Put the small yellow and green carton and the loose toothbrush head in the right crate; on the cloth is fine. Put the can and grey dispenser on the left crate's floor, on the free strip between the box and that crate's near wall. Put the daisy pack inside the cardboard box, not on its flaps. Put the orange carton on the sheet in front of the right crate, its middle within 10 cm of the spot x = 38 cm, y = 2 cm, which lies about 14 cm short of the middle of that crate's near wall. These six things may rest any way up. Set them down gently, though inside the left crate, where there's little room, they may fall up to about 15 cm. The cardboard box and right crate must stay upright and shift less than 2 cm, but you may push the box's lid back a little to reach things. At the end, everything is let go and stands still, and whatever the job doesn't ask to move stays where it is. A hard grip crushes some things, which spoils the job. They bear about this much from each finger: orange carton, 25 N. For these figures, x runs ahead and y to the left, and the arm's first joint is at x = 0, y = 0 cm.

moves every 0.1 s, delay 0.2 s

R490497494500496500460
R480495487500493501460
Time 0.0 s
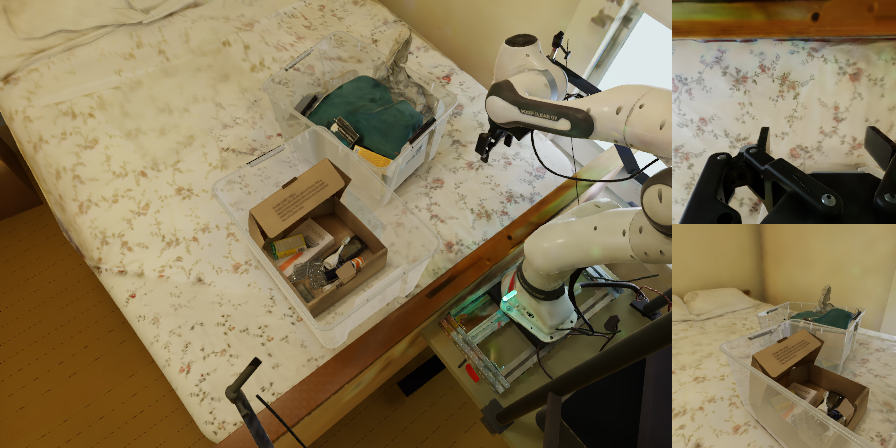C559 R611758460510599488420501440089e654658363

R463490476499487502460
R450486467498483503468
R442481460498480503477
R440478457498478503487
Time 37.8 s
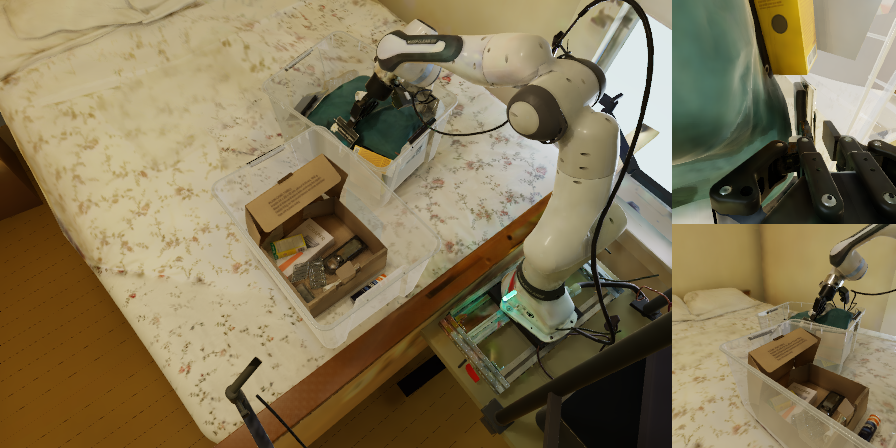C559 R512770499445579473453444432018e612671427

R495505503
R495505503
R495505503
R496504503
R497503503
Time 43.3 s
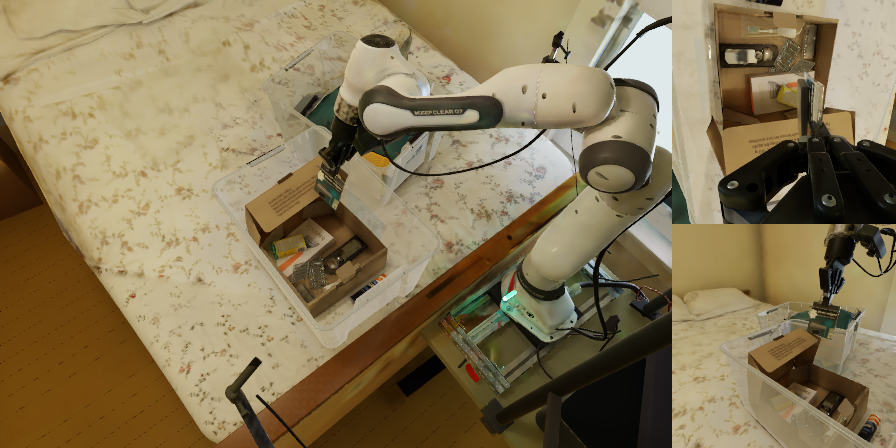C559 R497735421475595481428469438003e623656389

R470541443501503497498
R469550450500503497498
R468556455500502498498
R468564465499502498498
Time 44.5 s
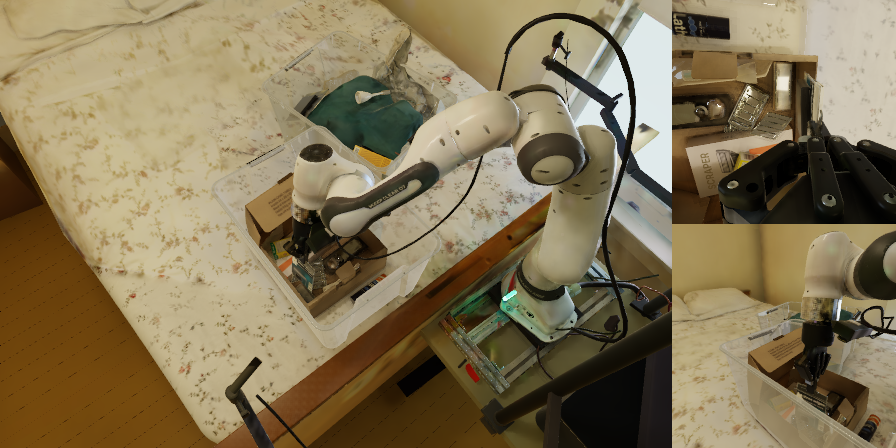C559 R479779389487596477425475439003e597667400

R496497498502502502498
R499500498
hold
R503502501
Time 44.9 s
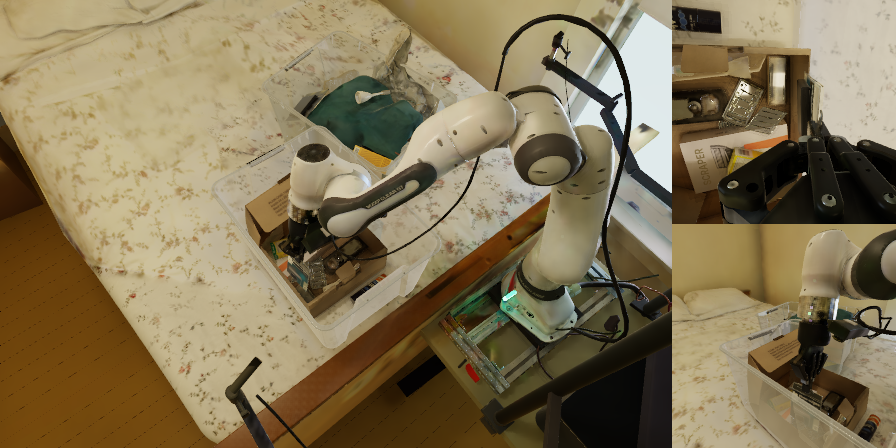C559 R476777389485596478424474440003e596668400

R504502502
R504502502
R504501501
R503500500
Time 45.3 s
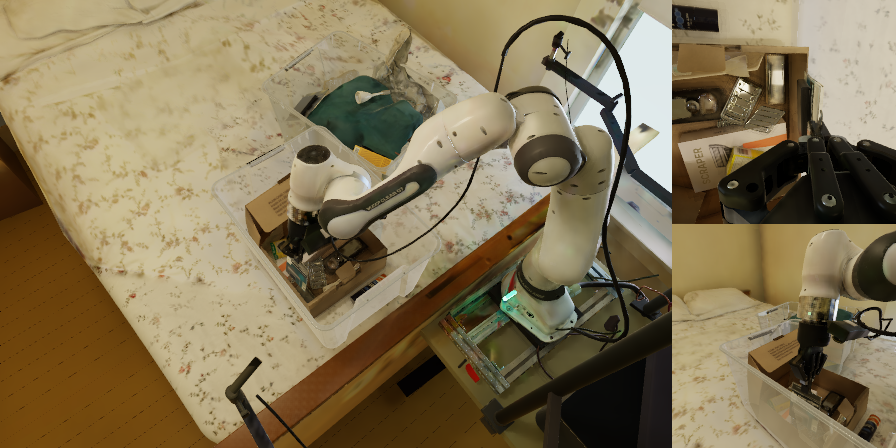C559 R476778389484596479424475440003e596668400

R503499500
R502498500
R501498500
hold
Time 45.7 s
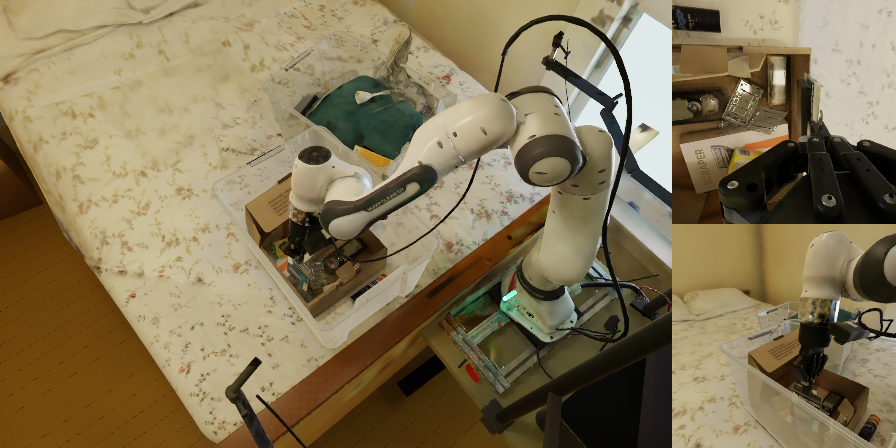C559 R477778389485597479424475440003e597668400

hold
hold
hold
R500512499
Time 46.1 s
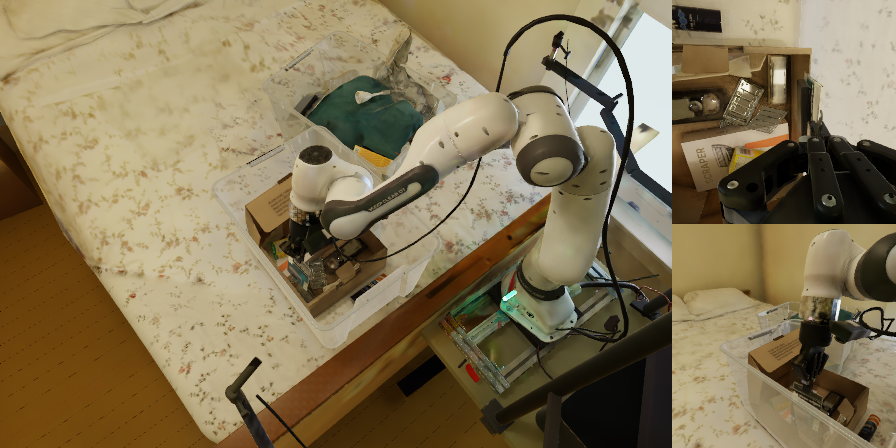C559 R477777389484597479424475440003e597667399

R500523498
R500536495
R498546493
R497549489
R496548487
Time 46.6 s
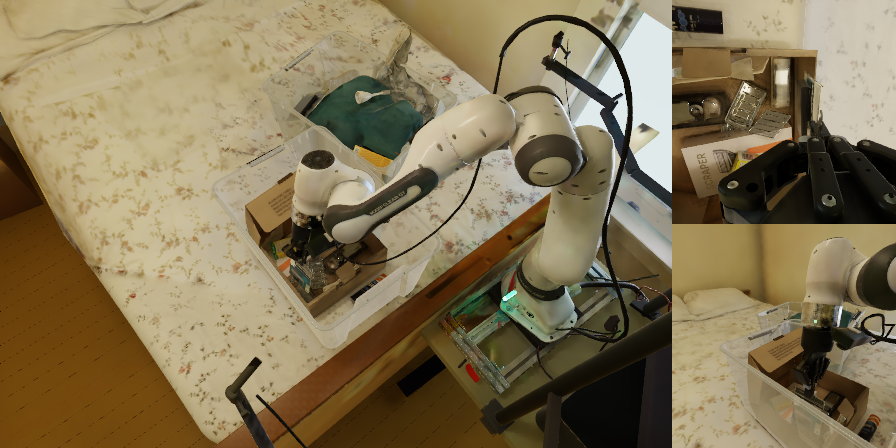C559 R479784389484597479424475440003e595669400

R495541487
R493534489
R493527493
R493522496
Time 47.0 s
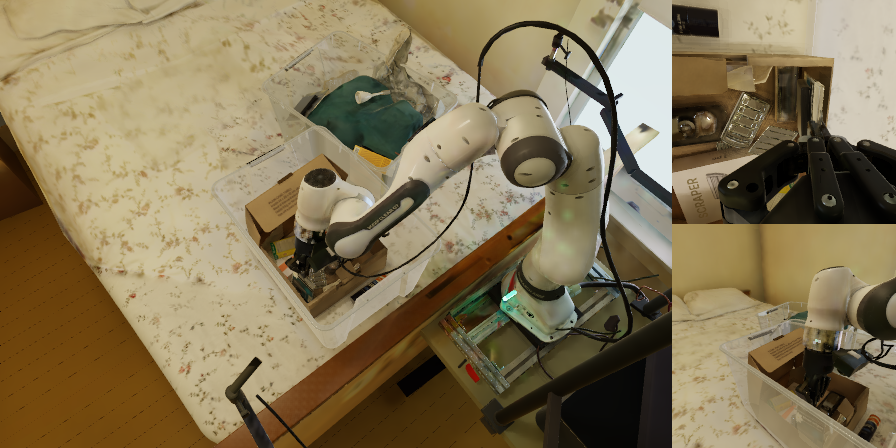C559 R479796386485597479424475440003e591672402

R493520498
R494520498
R494516498
R494512498
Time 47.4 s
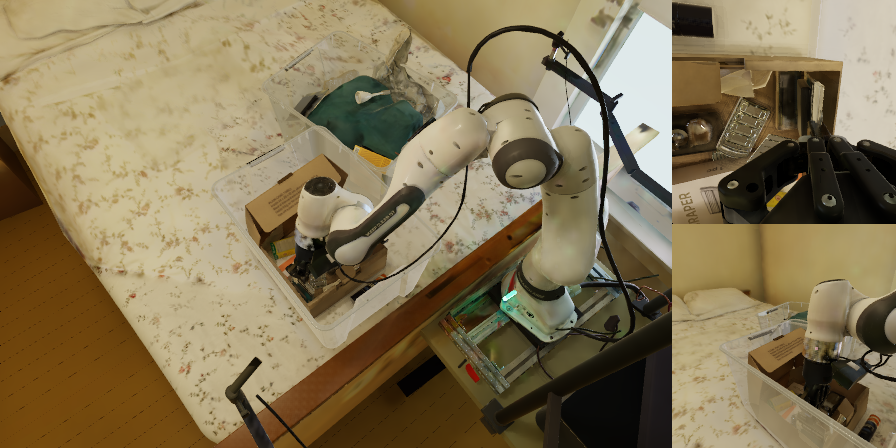C559 R479801385484596479424475440003e588674402

R494508498
R494506498
R497505501
R501503504
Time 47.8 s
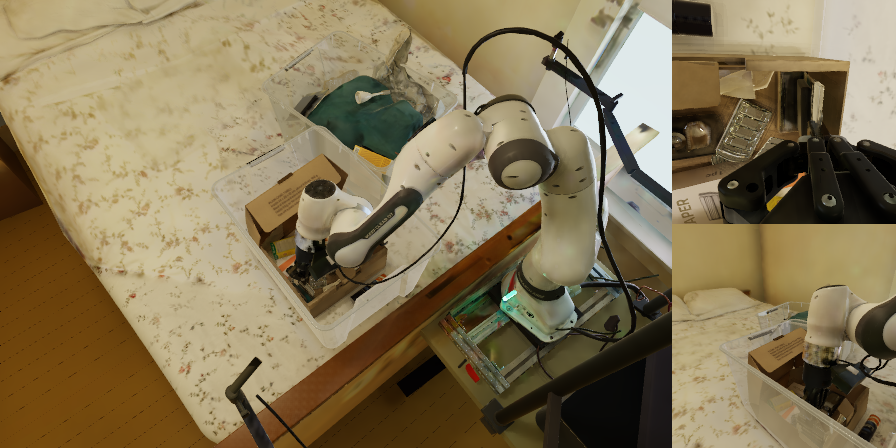C559 R479803385484597479424475440003e587675403

R505502507
R508500510
R512500511
R515500511
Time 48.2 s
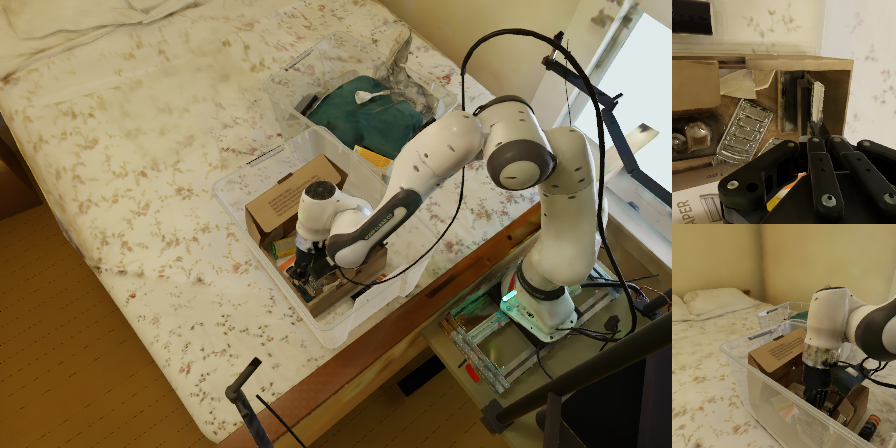C559 R479804386484597479424475440003e587676403

R514499509
R512497506
R510495503
R509494502
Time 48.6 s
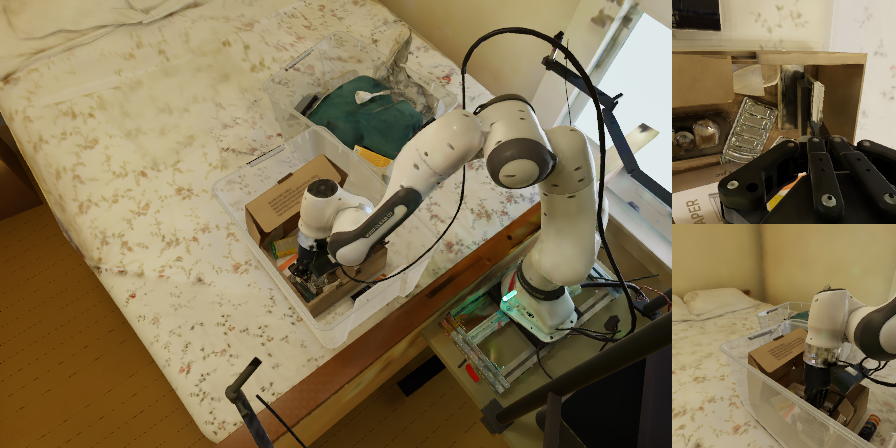C559 R480805388485597480423475441003e587675403

R508494501
R506495500
R504497499
R501499498
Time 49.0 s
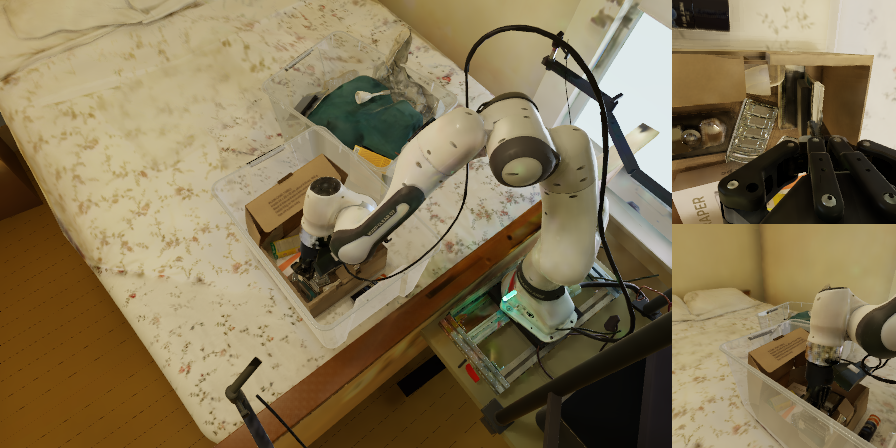C559 R482804389484597479424475440003e588674404

R500500498
R498501499
R498501499
R498501500
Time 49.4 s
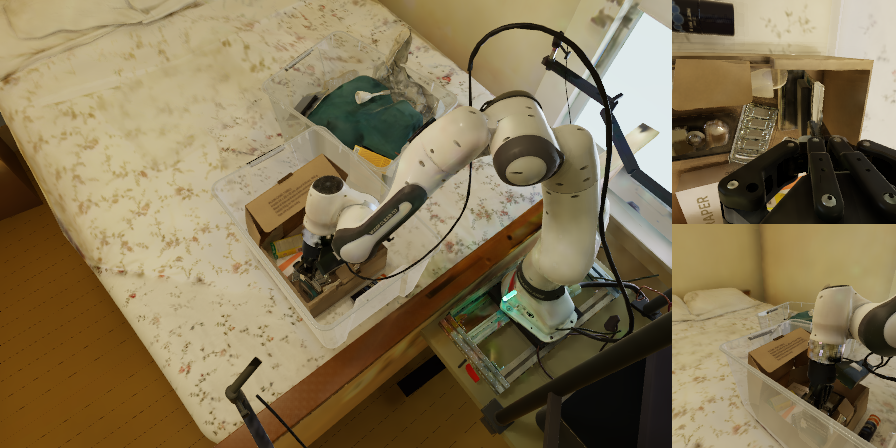C559 R483803389485597479424475440003e589674404

R498501500
R498501500
R498501500
R498501500
R498501500
R498501500
R498501500
R498501500
R498501500
R498501500
R498501500
R498501500
R498501500
R497494498
R496486497
R496473497
R499461498
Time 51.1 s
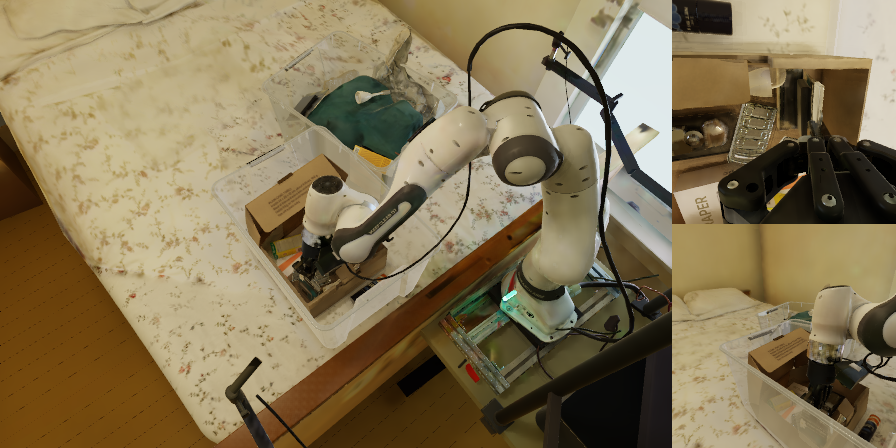C559 R482803389484596479424474440003e590673403

R504449500
R508441504
R518451521
R527465537503500498498
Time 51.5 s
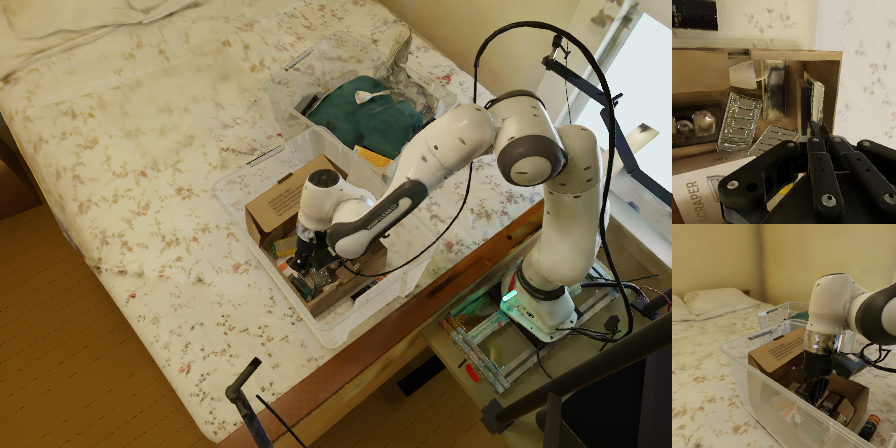C559 R479793388482596478424472441003e592671402

R538483547503500499498
R546496550
R555504544
R558507538502500499498
